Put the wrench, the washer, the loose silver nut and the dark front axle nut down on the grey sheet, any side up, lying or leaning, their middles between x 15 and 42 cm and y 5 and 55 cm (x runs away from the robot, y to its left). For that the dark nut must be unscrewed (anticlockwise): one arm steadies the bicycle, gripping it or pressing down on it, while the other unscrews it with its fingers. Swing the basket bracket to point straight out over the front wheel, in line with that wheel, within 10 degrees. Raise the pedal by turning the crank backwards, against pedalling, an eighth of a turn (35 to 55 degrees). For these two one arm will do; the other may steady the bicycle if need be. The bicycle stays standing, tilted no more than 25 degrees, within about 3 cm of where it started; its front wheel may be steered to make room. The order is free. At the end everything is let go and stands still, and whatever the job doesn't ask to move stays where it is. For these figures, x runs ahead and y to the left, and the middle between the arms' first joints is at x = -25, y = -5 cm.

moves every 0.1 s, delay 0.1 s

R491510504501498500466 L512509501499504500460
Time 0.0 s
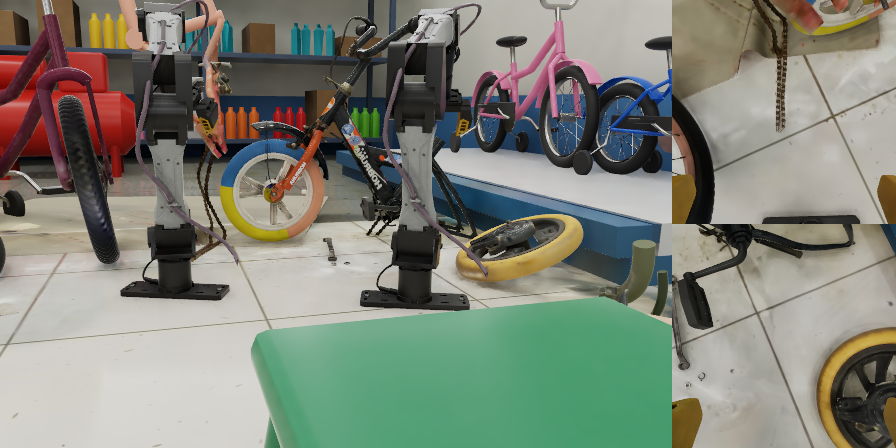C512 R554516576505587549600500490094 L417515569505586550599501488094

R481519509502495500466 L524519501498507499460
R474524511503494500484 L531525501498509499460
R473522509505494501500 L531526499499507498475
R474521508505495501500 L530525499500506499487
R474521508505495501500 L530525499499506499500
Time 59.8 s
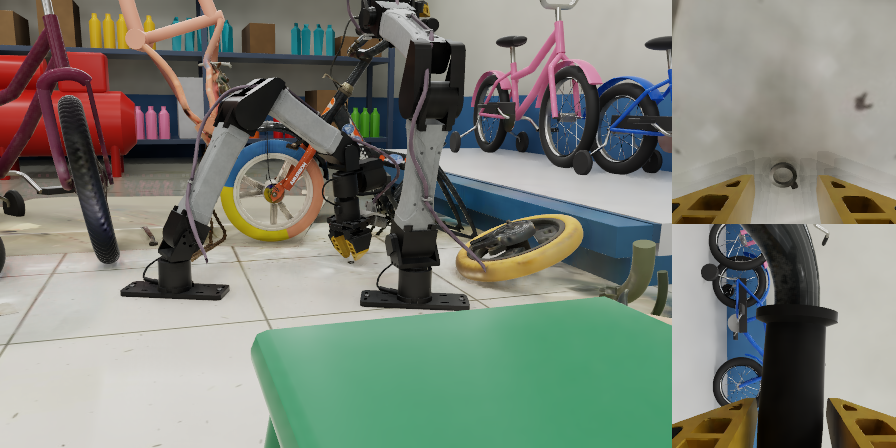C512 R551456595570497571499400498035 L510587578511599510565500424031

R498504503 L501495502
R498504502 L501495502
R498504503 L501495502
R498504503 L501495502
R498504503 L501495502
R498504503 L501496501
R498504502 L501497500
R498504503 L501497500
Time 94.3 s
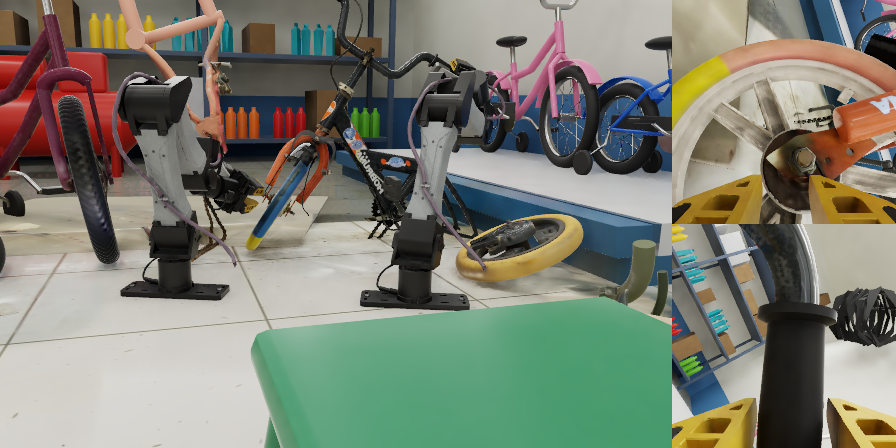C512 R571478638469444577545420460035 L452557603557529577553415493023

R521519506497504502490 L501489505503500498500
R521519506497504502490 L501490504
R521519507497504502490 L501491504
R521519506497504502490 L501491504
R521519506497504502490 L501491503
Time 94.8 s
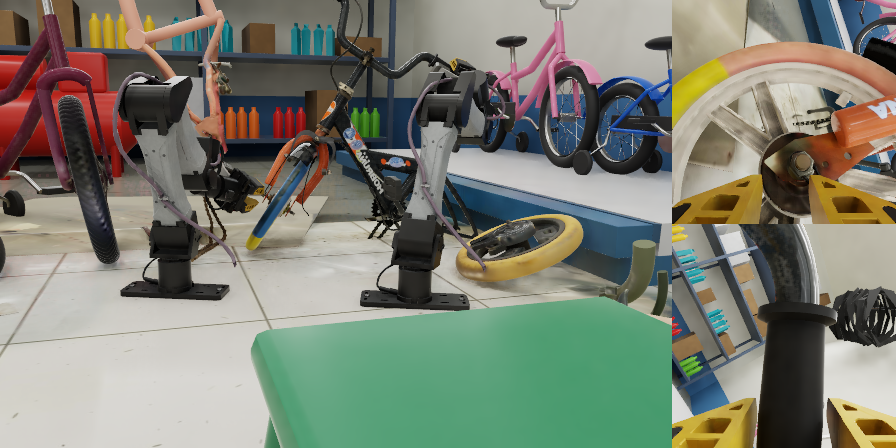C512 R571478638469444577545420460035 L452556603557528577552415493023

R521518506497504502490 L501490503
R521519506497504502490 L501490503
R521519507497504502490 L501490503
R521519507497504502490 L501490503
R521519506497504502490 L501490503
R521519506497504502490 L501491503
R521519506497504502490 L500493502
R521518506497504502490 L500496501
R521519506497504502490 L500497501
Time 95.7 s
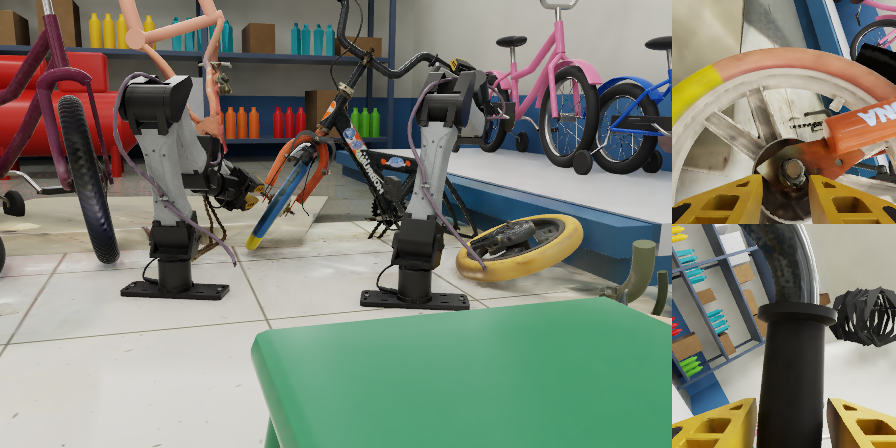C512 R571478638469444577545420460035 L452555604557527578551415492023

R521519506497504502490 L500497501
R521519507497504502490 L500497501
R521519506497504502490 L500497501
R521518506497504502490 L500497501
R521519506497504502490 L500497501
R521519506497504502490 L500498500
R521519506497504502490
R521519506497504502490
R521519506497504502490
R521519506497504502490 L501500502
R521519506497504502490 L503501504
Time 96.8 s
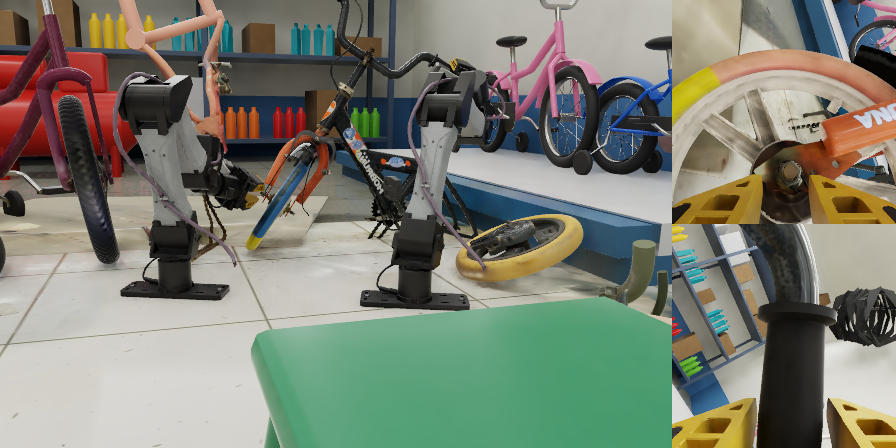C512 R571478638469444577545420460035 L452554605557526578551415491023

R521519506497504502490 L504502505
R521518506497504502490 L505505505
R521519506497504502490 L504506506
R521519506497504502490 L503506506
R521519506497504502490 L502506503
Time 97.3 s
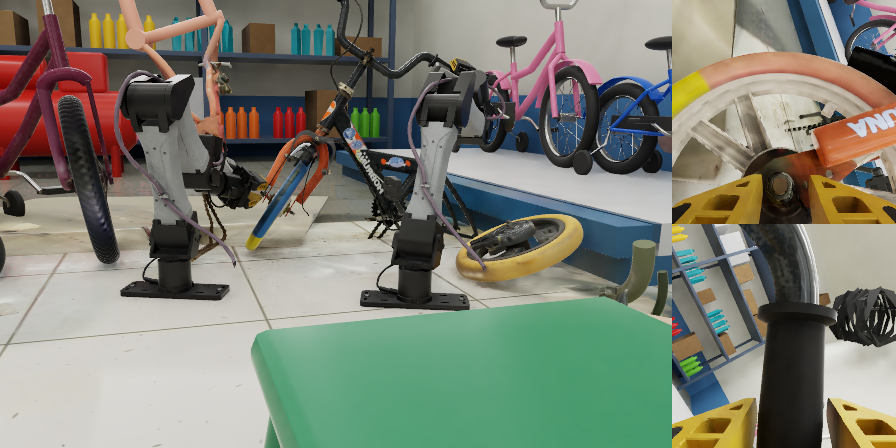C512 R571478638469444577545420460035 L454554606558525578551415490023

R521518506497504502490 L501504502
R521519506497504502490 L501503501
R521518506497504502490 L500503501
R521519506497504502490 L500504500
R521518506497504502490 L500504500
R521519506497504502490 L500504500
R521519506497504502490 L500504500
R521519506497504502490 L500504500
R521519506497504502490 L500504500
R521519506497504502490 L500504500
R521519506497504502490 L500503500
